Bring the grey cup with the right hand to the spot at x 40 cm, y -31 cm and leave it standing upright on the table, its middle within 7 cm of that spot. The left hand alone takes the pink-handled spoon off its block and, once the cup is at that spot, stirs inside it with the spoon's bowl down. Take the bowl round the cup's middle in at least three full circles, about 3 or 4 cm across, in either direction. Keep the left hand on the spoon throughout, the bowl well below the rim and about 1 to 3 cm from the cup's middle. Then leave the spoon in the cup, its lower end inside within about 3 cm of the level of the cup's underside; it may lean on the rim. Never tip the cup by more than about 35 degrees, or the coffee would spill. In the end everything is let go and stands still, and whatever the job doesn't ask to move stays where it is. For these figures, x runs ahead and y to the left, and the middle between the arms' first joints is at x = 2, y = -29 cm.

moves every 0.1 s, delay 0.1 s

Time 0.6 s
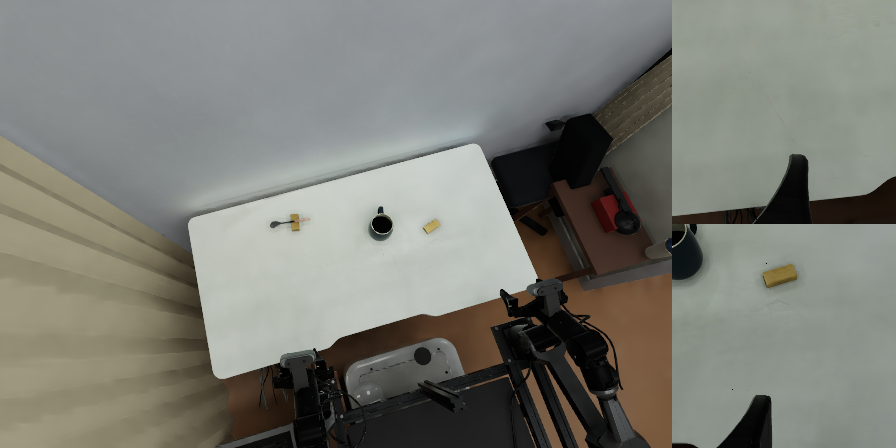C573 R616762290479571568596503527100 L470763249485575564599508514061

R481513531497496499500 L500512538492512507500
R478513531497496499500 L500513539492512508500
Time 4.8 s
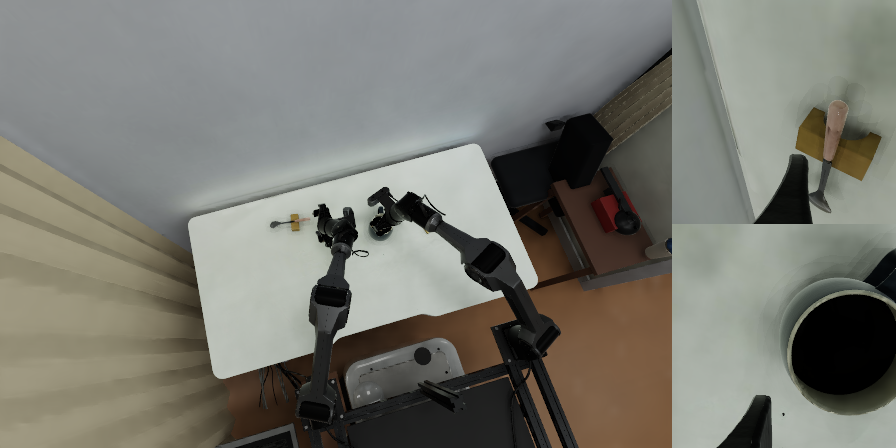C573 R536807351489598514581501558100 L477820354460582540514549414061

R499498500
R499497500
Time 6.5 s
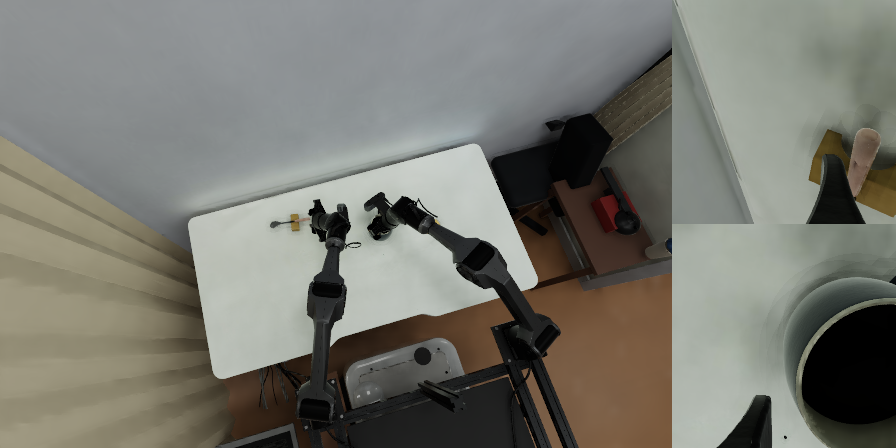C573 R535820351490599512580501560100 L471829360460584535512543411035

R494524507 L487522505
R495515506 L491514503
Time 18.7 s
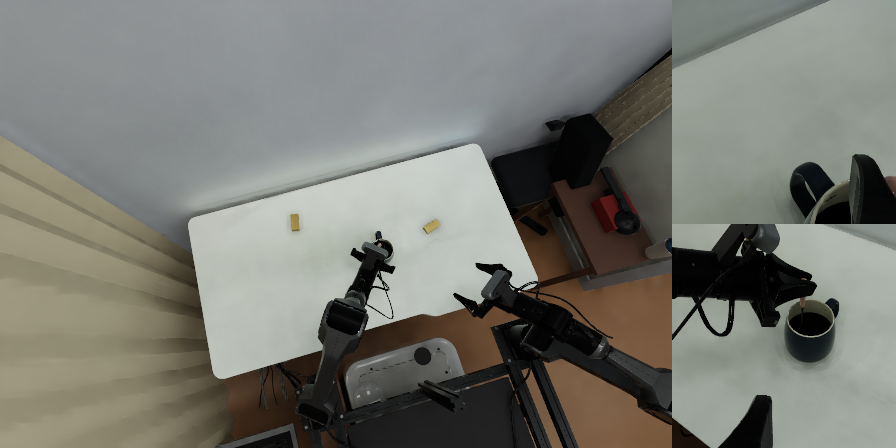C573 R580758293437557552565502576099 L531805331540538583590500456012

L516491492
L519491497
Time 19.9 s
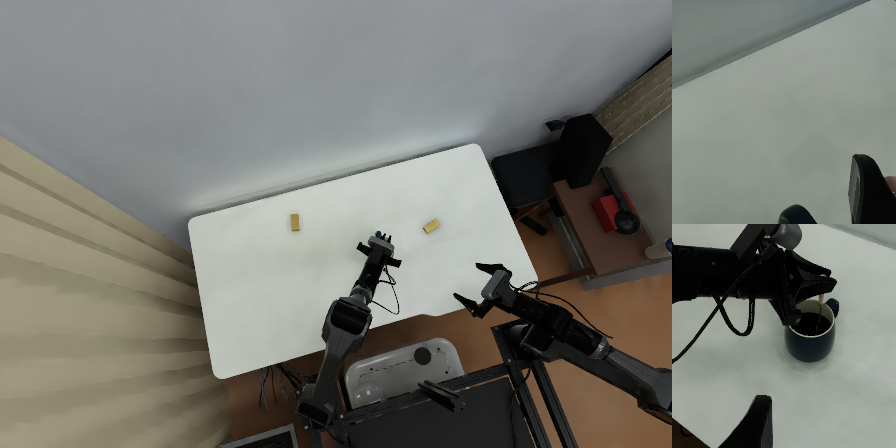C573 R580758293437557552565502576099 L535803336541536584590501456012

L487498485
L493493483
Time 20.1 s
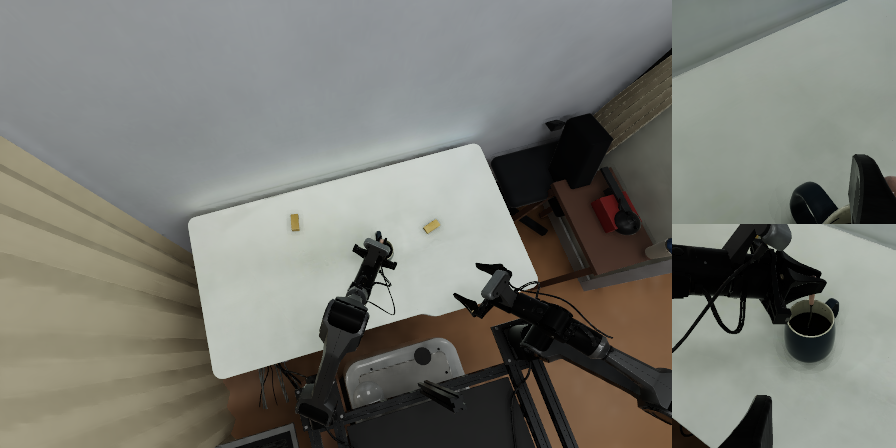C573 R580758293437557552565502576099 L532805334540538583590501456012

L502491484
L509490485
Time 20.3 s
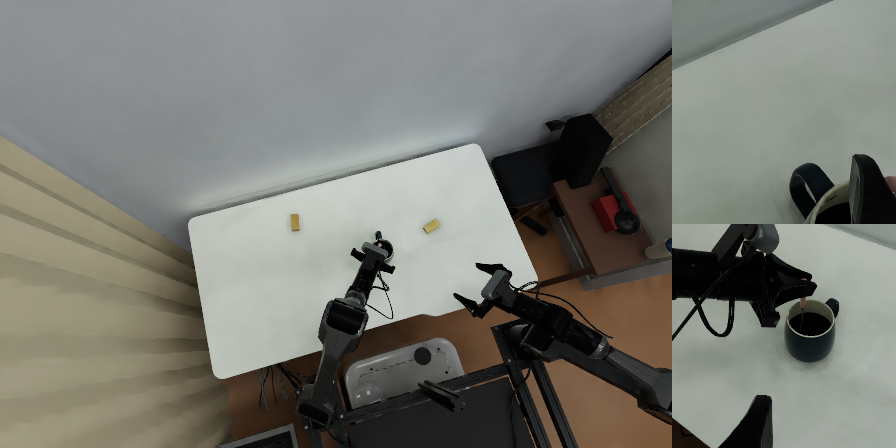C573 R580758293437557552565502576099 L531805331541538583590500456012

L516491491
L518491497
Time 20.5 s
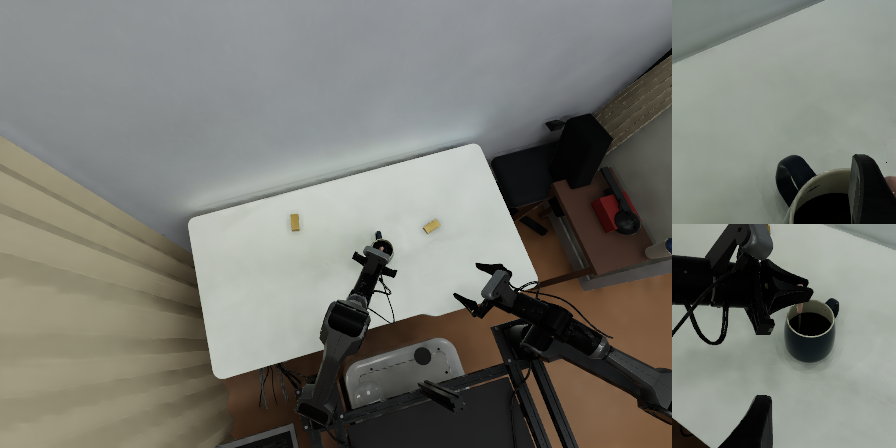C573 R580758293437557552565502576099 L533805328541537583590500455012

L517492506
L516492513
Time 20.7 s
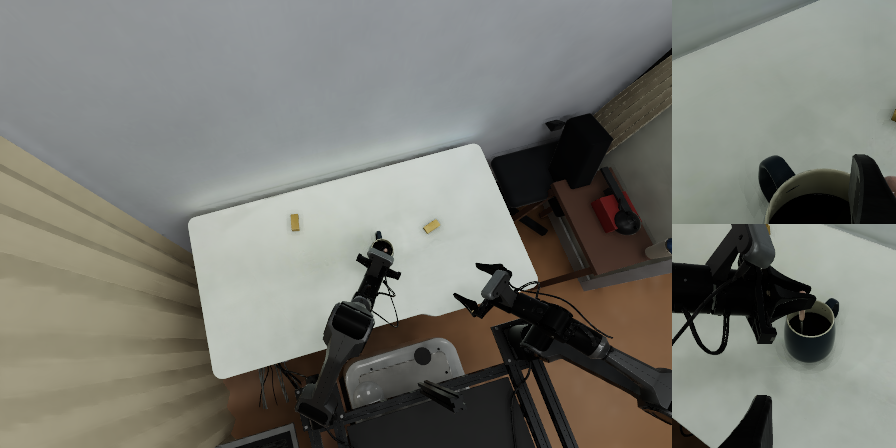C573 R580758293437557552565502576099 L536804327542537583589500455012

L510495519
L505499521
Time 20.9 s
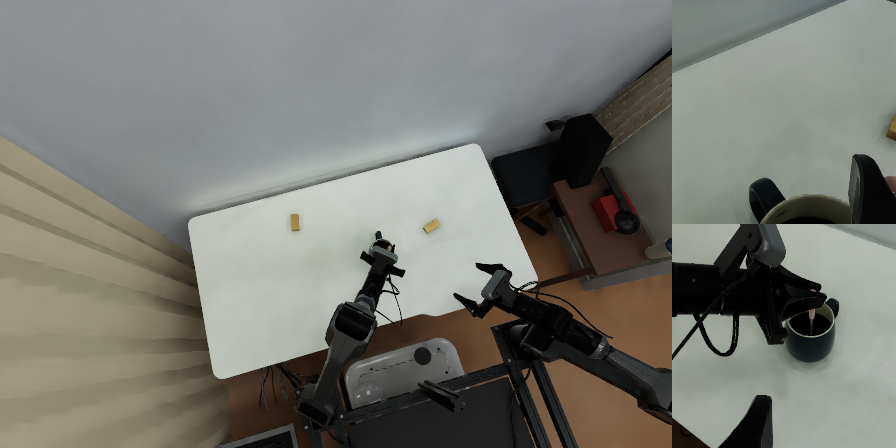C573 R580758293437557552565502576099 L539802330542535584590500456012

L496501520
L488501519
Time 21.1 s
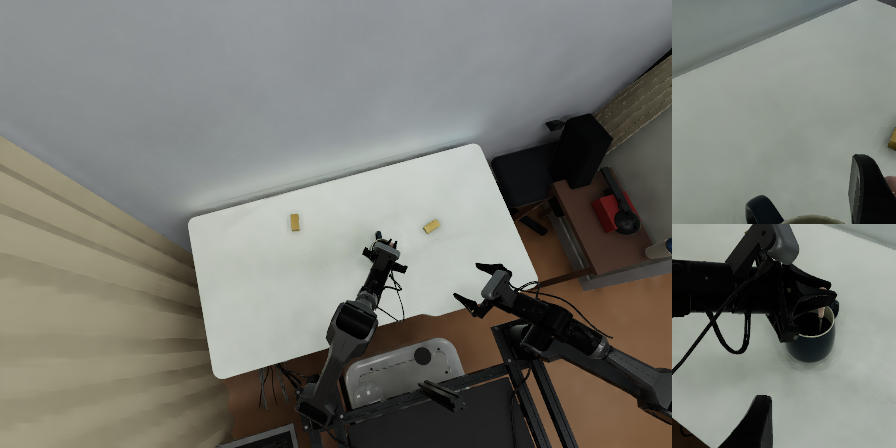C573 R580758293437557552565502576099 L540802332542535584590500456012

L481501514
L478501509
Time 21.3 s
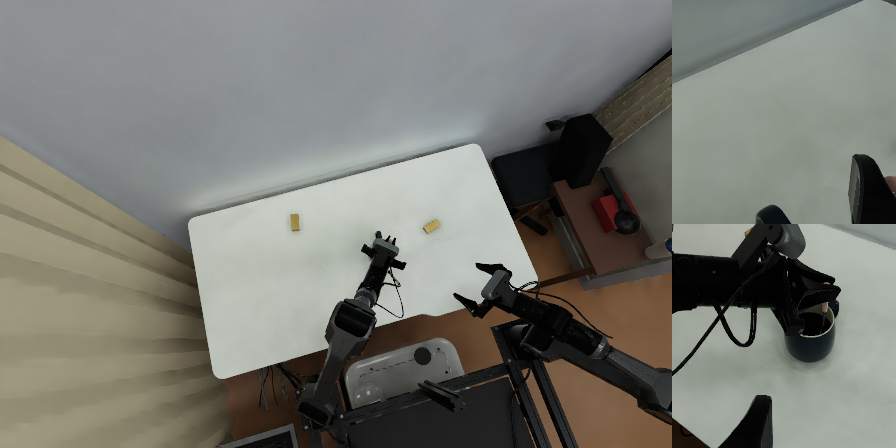C573 R580758293437557552565502576099 L539802335541535584590500456012

L479500500
L480500492
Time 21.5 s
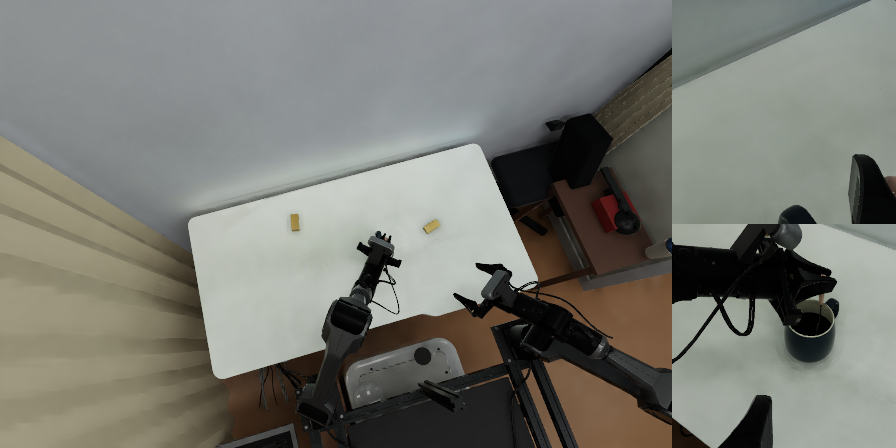C573 R580758293437557552565502576099 L535803337541535584590501456012

L487498485
L493493483
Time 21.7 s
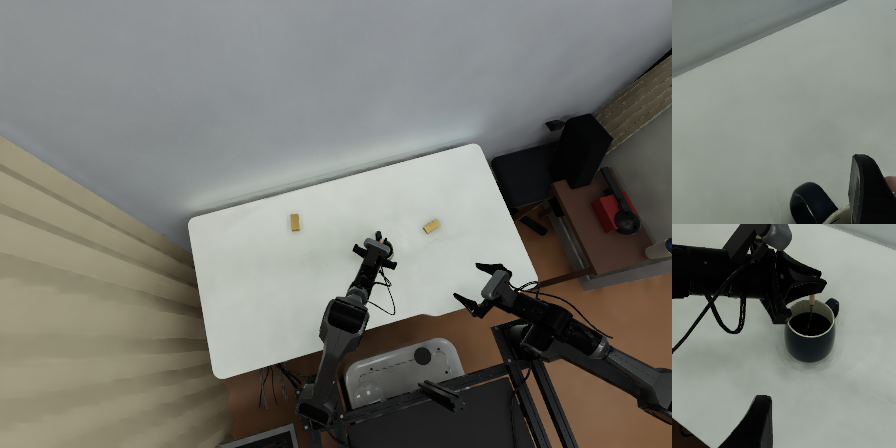C573 R580758293437557552565502576099 L531805333540538583590501456012

L501490484
L508490485
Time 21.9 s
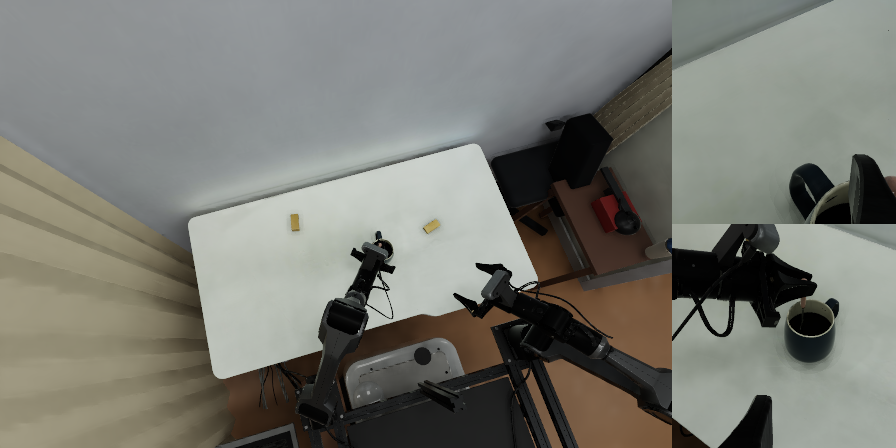C573 R580758293437557552565502576099 L531805331541538583590500456012

L516491491
L519492497
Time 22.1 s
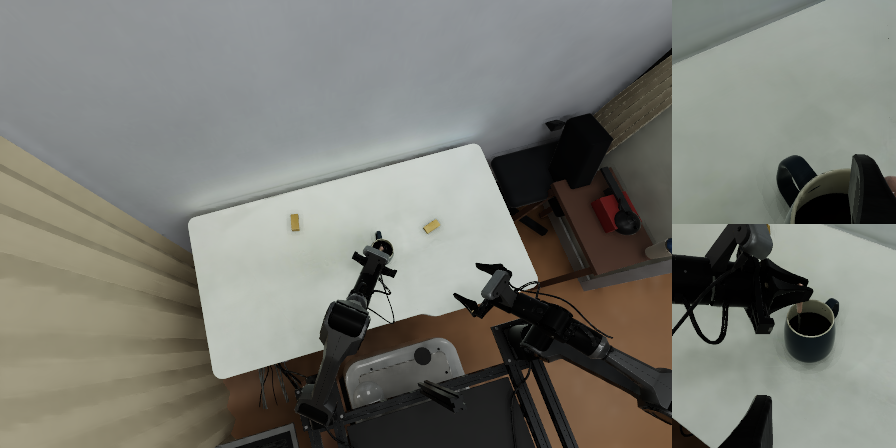C573 R580758293437557552565502576099 L533804328541537583590500455012

L518492505
L516493513
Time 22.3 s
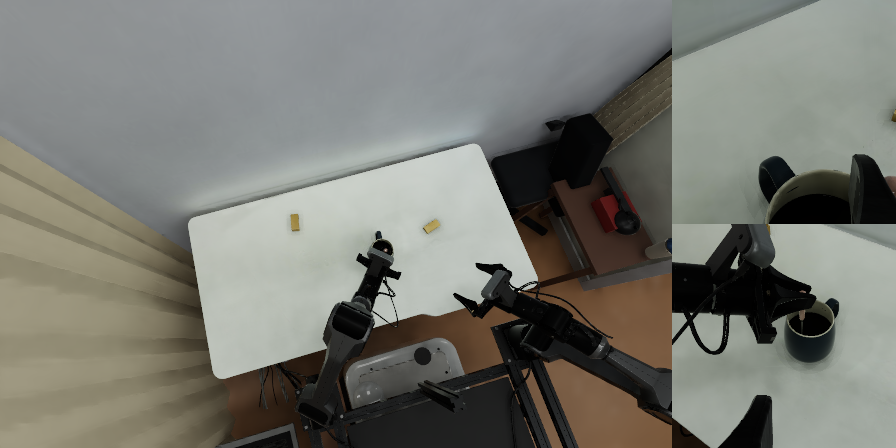C573 R580758293437557552565502576099 L537803328542536583589500455012

L510496519
L505500521
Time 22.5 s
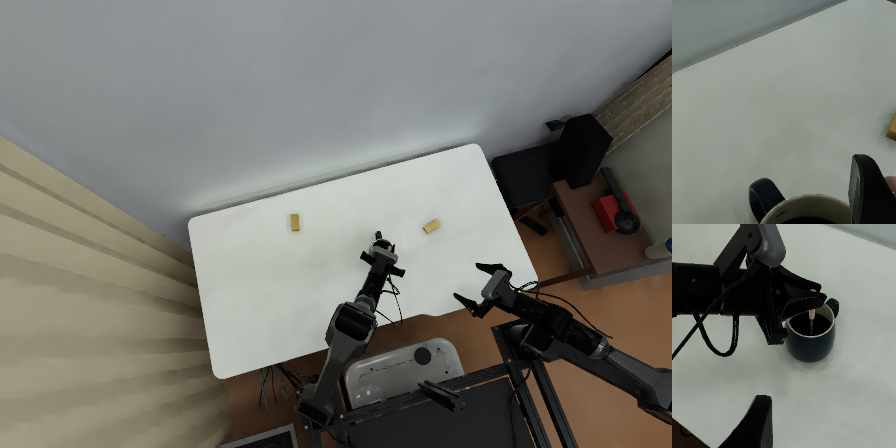C573 R580758293437557552565502576099 L539802330542535584590500456012

L496501520
L488501520
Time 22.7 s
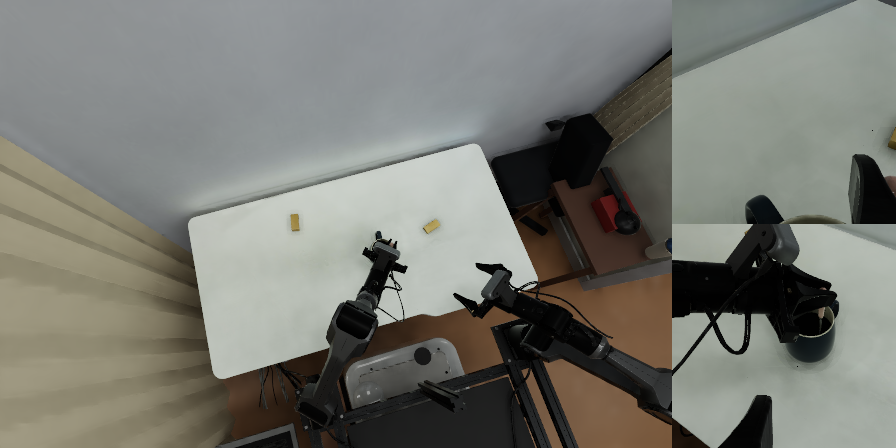C573 R580758293437557552565502576099 L540802332542535584590500456012

L481500514
L478500508
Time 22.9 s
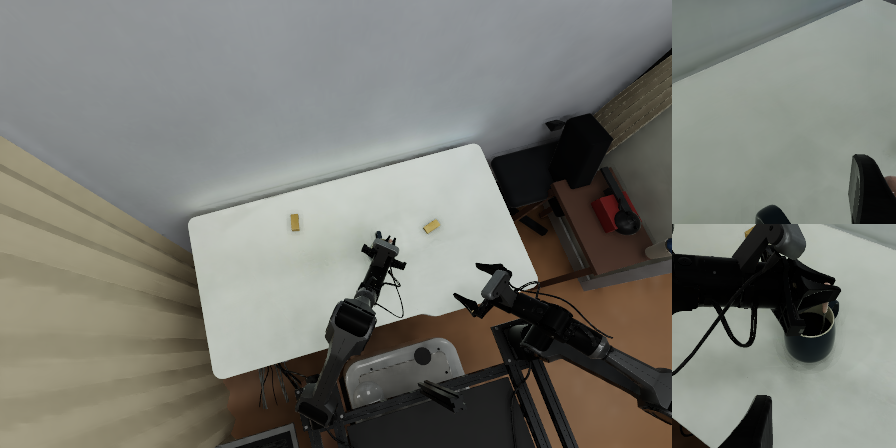C573 R580758293437557552565502576099 L539802335541535584590501456012

L479500499
L480499492
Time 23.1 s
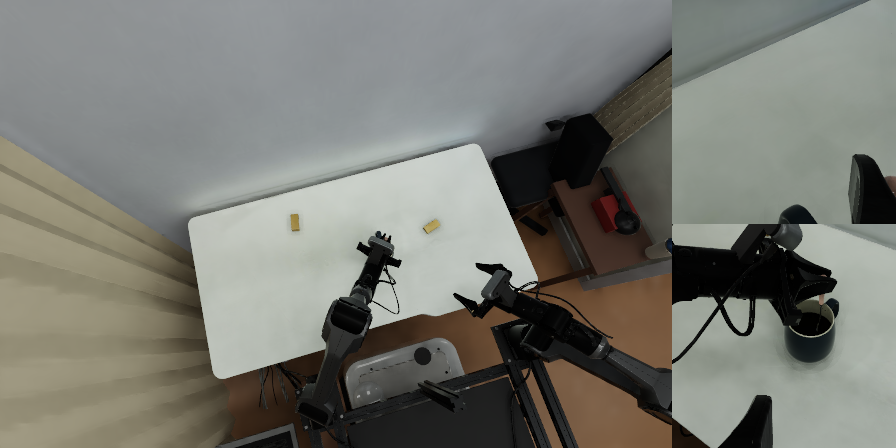C573 R580758293437557552565502576099 L535803336541536584590501456012

L487496493
L493492492
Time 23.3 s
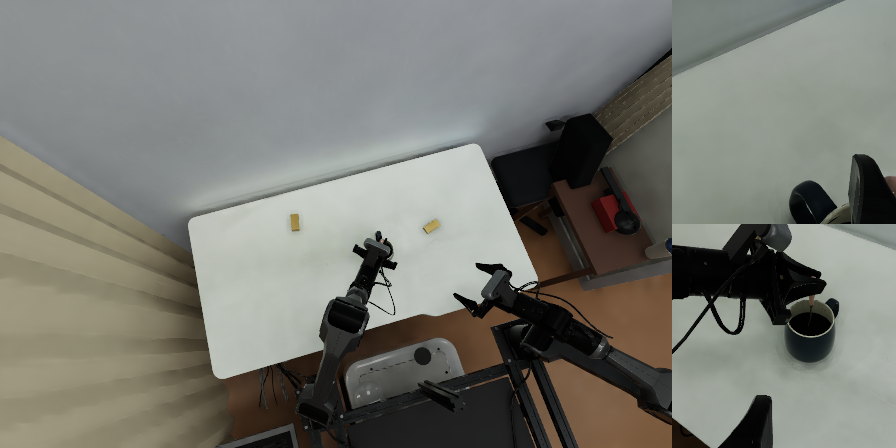C573 R580758293437557552565502576099 L532805334540538583590501456012

L496491491
L497491490
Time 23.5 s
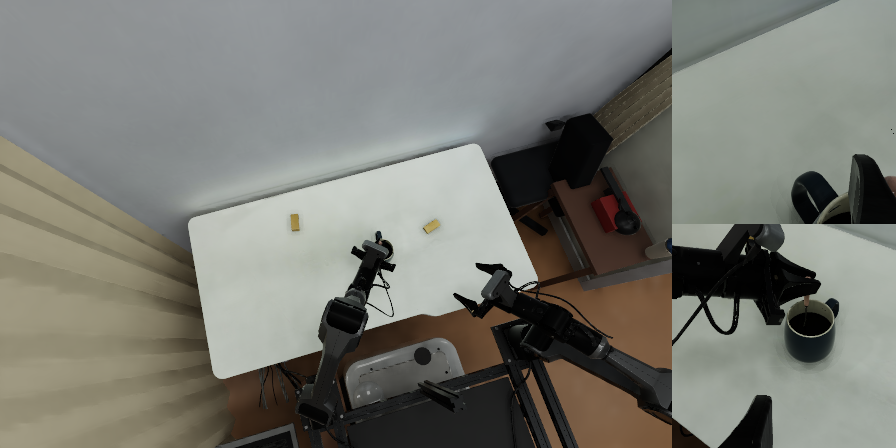C573 R580758293437557552565502576099 L531805333541538583590501456012

L499492494
L502492496
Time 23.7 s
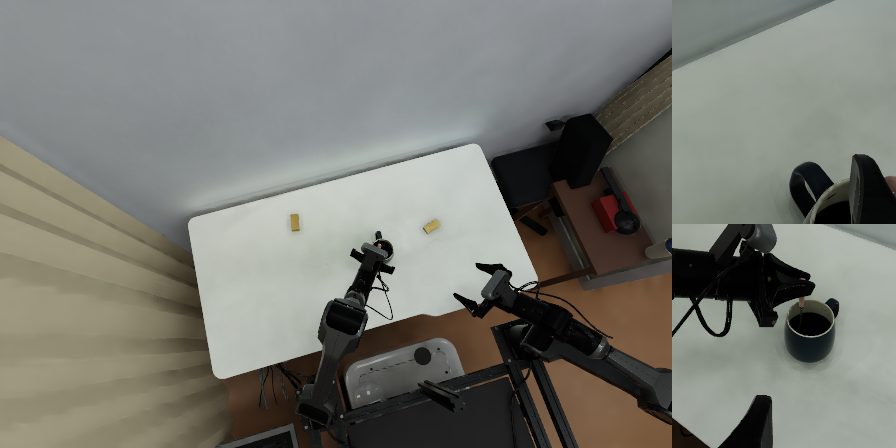C573 R580758293437557552565502576099 L531805331541537583590500456012

L504491496
L505492495
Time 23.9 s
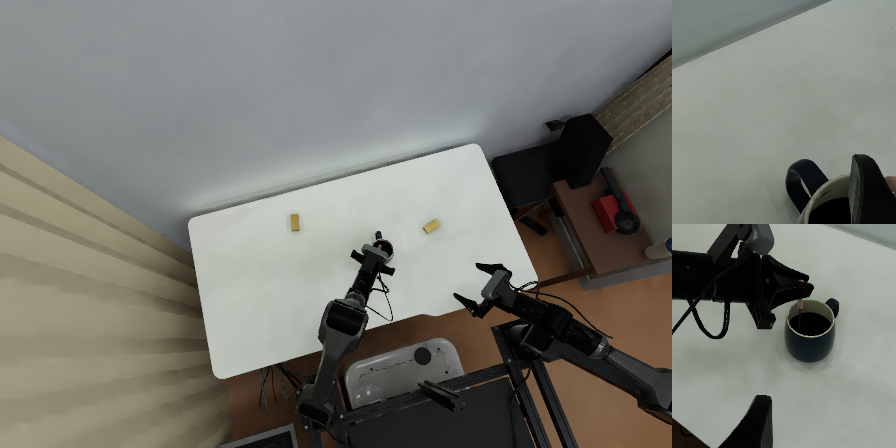C573 R580758293437557552565502576099 L531805330541537583590500456012

L506492495
L505492496
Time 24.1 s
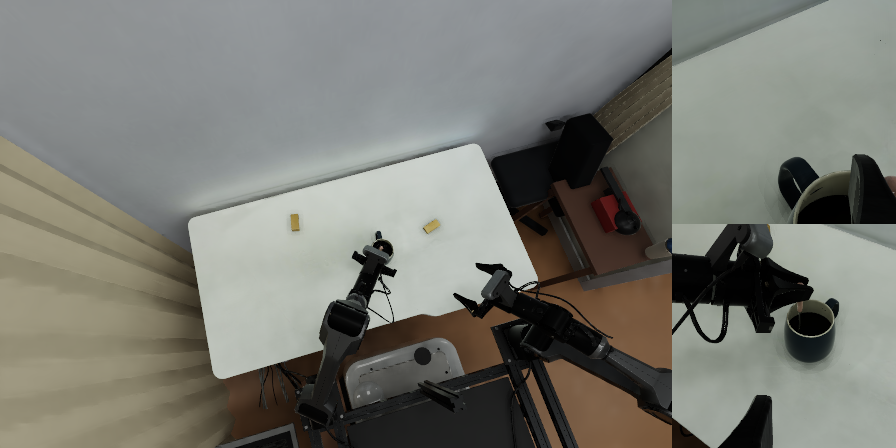C573 R580758293437557552565502576099 L532804329541537583590500455012

L503492498
L500492500
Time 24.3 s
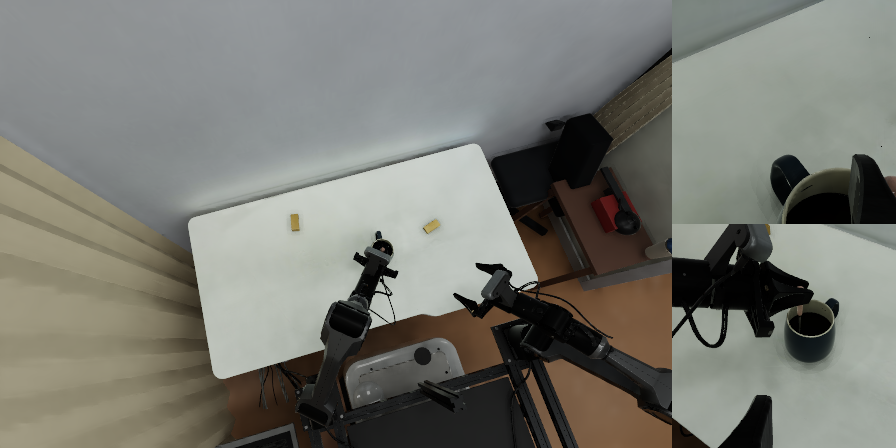C573 R580758293437557552565502576099 L533804328541537583590500456012

L499492501
L499492502
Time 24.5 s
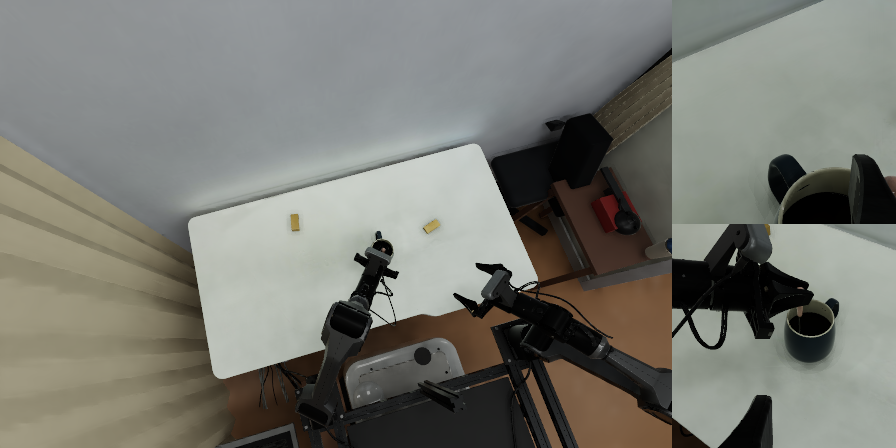C573 R580758293437557552565502576099 L533804328541537583590500456012

L499493502
L499493502
L499494501
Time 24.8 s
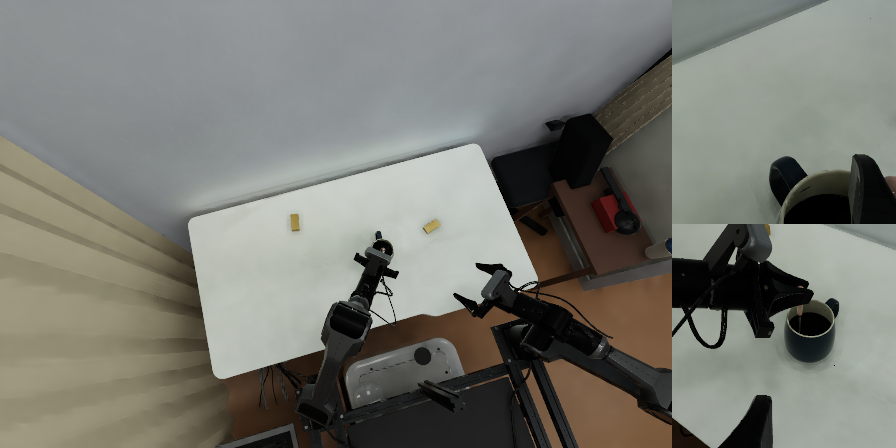C573 R580758293437557552565502576099 L533804328541537583590500456012

L500496501
hold
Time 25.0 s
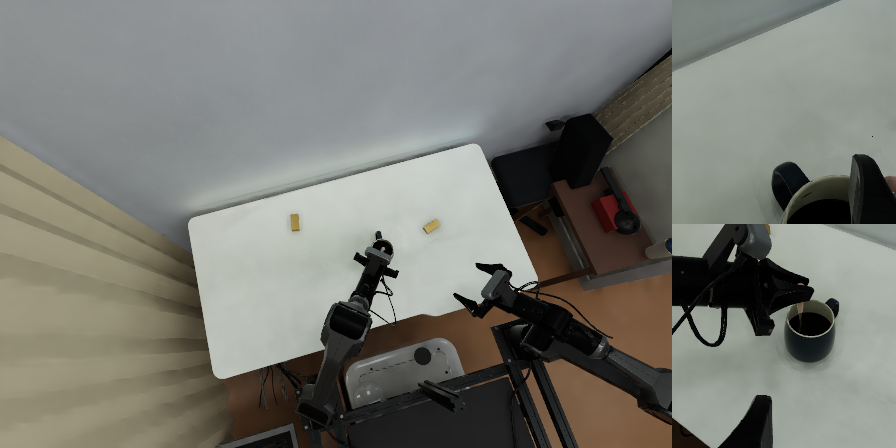C573 R580758293437557552565502576099 L533803328541536584590500456012

hold
hold
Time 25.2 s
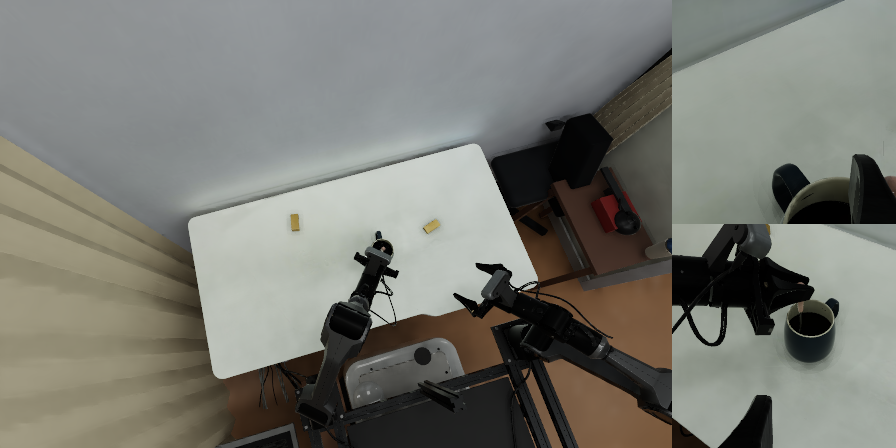C573 R580758293437557552565502576099 L533802328541536584590501456012

L502501504496500502500
L504502508491501504500
L507505515485501507500
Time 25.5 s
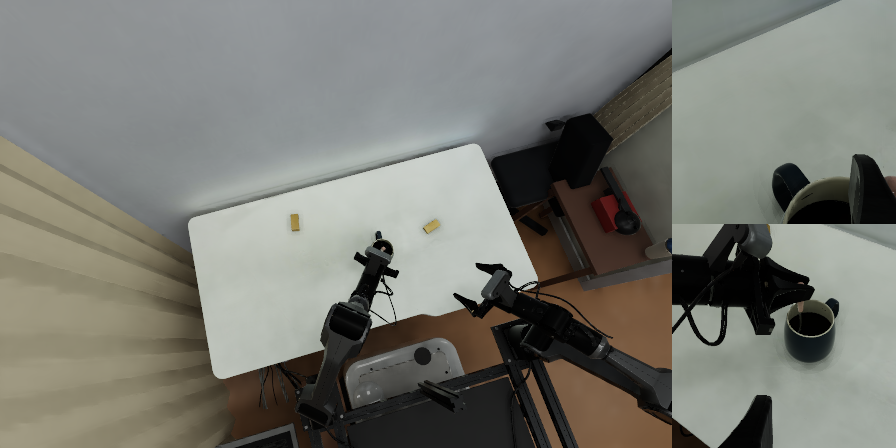C573 R580758293437557552565502576099 L533802329541538583590501456012

L508508519481501508500
L509511519479501510500
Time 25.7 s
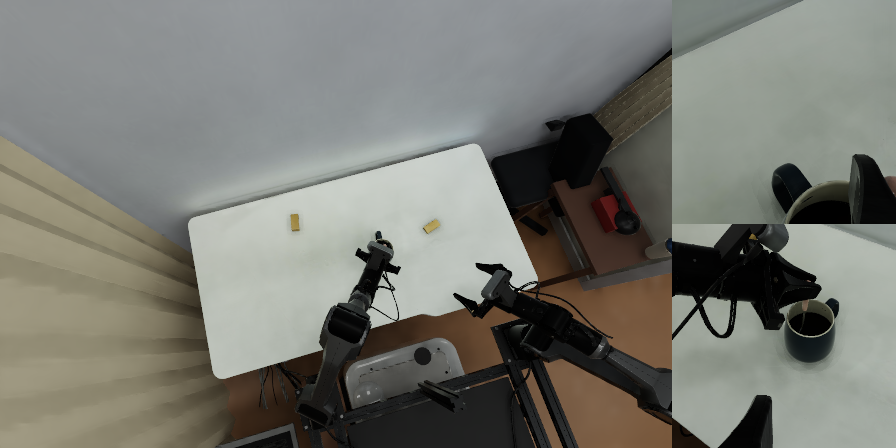C573 R580758293437557552565502576099 L535803331539545580590500456012

L508513518477501510500
L507515517477501510500
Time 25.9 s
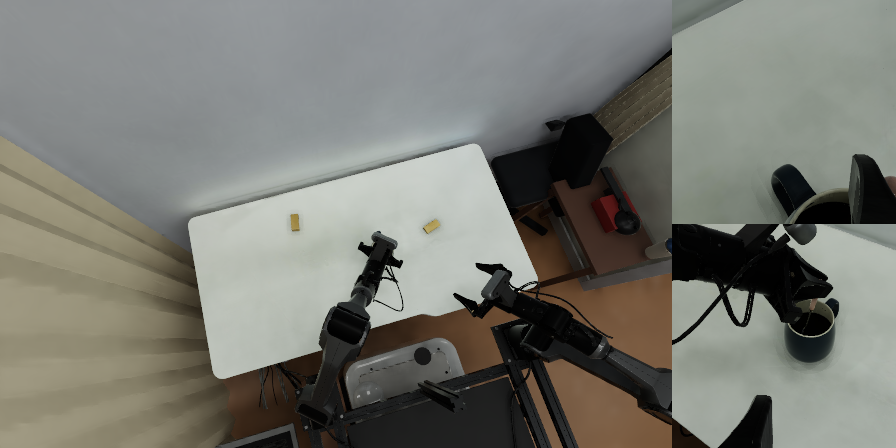C573 R580758293437557552565502576099 L536804335537556574589500455012

L507518516476501510500
L506524514475501511500
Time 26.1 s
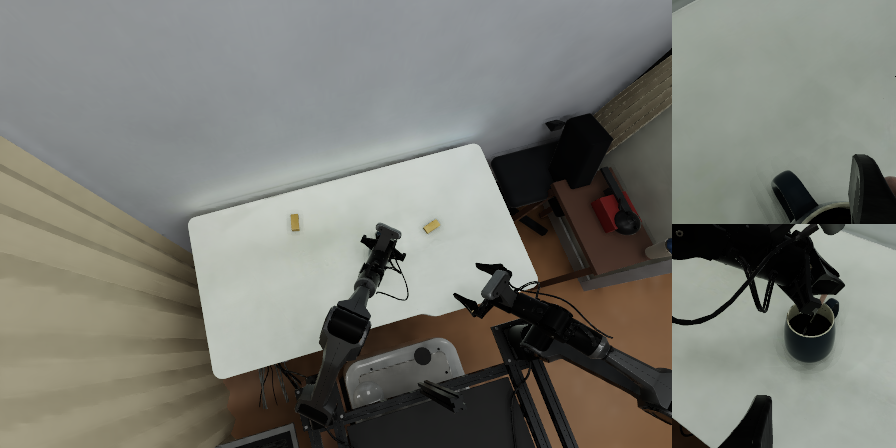C573 R580758293437557552565502576099 L538804339535565568589500455012

L504526512475501511500
L502524508478501510500
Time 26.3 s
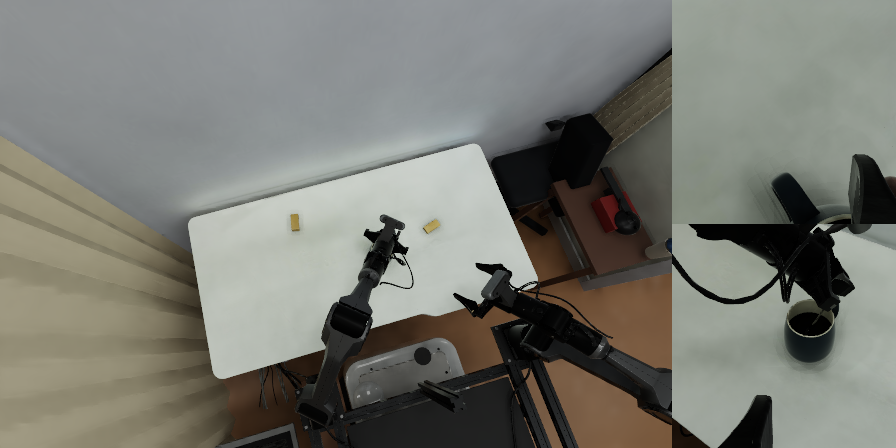C573 R580758293437557552565502576099 L540807342531575559589499454012

L500521505482500508500
L498516501488500505500
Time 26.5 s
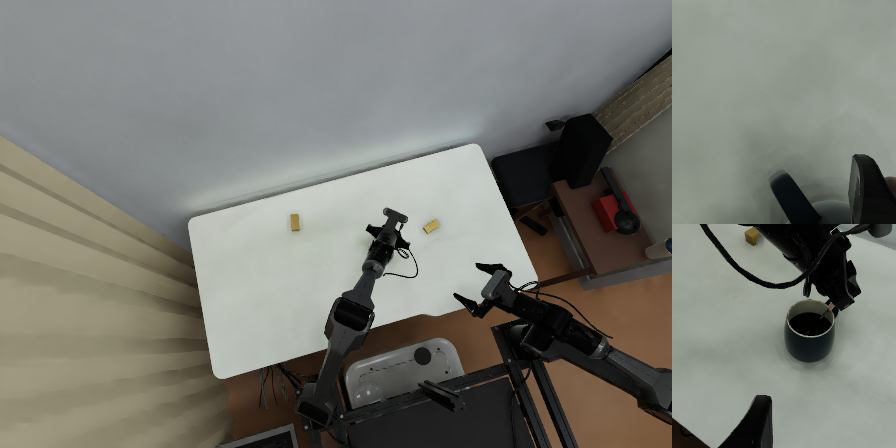C573 R580758293437557552565502576099 L541810344528582551589499454012

L497511499493499503500
L496508498496499502523
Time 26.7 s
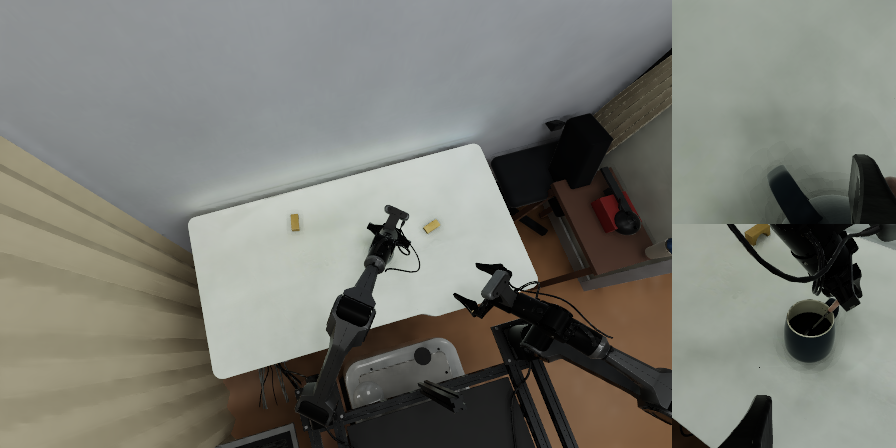C573 R580758293437557552565502576099 L541812344526585546589498454012

L496506499497499501523
L496506499498499501513
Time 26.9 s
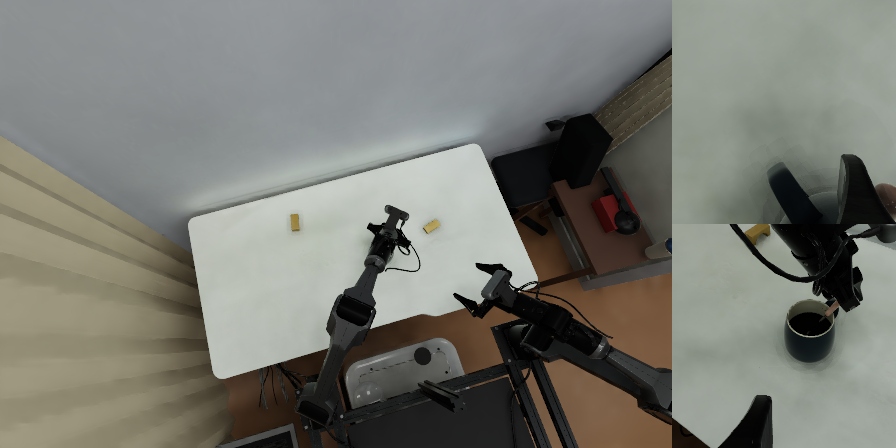C573 R580758293437557552565502576099 L541812344525585545589498454027

L496506499
L496505499
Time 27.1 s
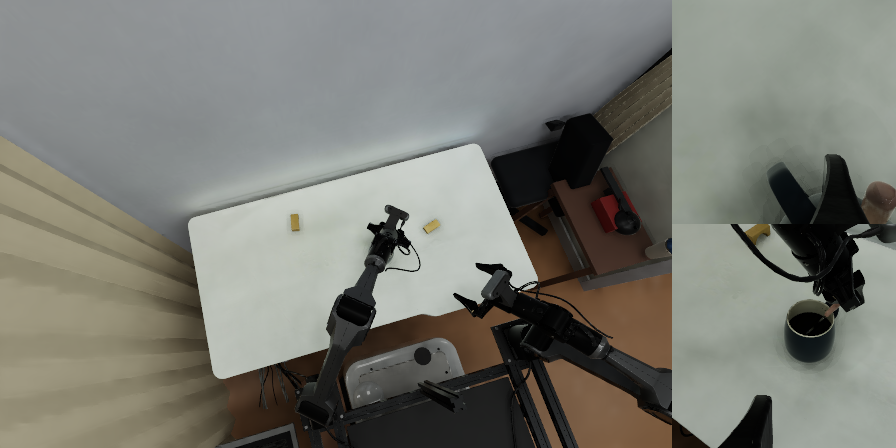C573 R580758293437557552565502576099 L541812344525586545589498454033

L497504499
L496495497499500501527
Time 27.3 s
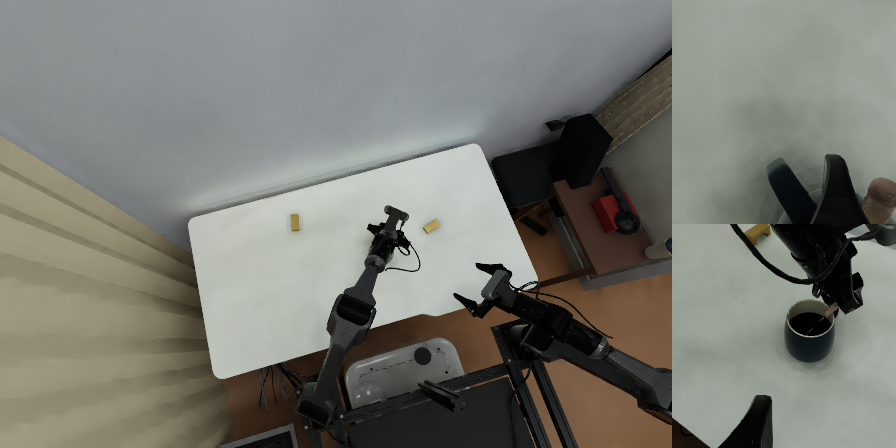C573 R580758293437557552565502576099 L541813344525586544589498454033

L494488494500500501527
L491472486500500500513
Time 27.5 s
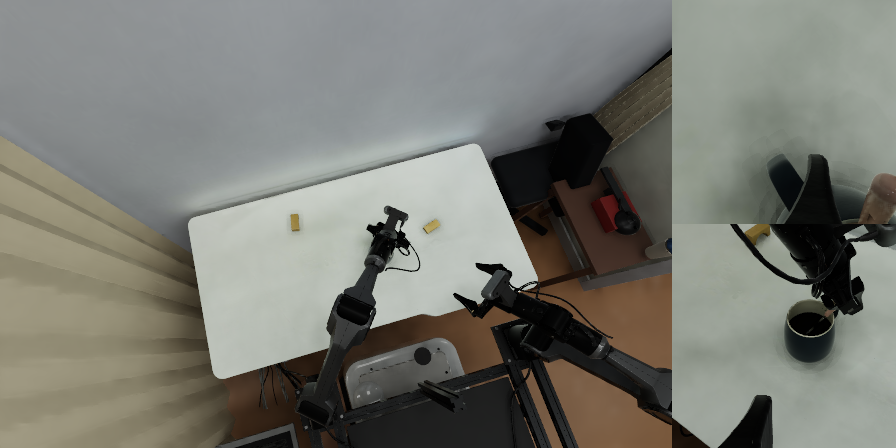C573 R580758293437557552565502576099 L540813343524587543589498454053

L488459480
L487451476
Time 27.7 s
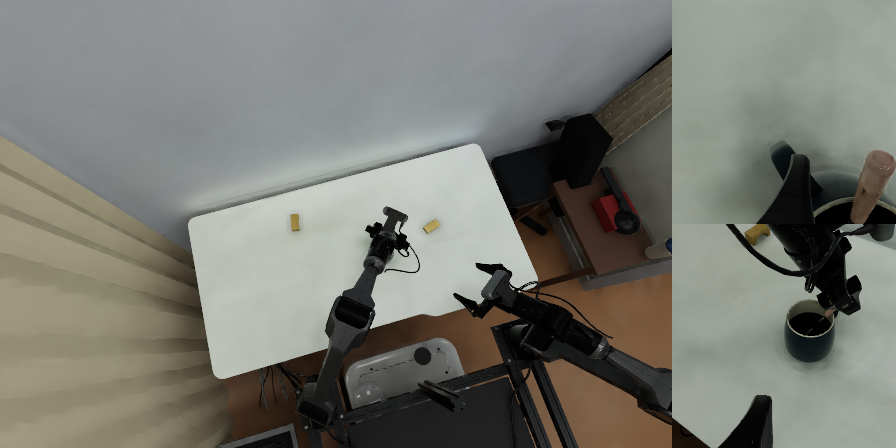C573 R580758293437557552565502576099 L539809341524587543589498454059

L486449475
L486451473
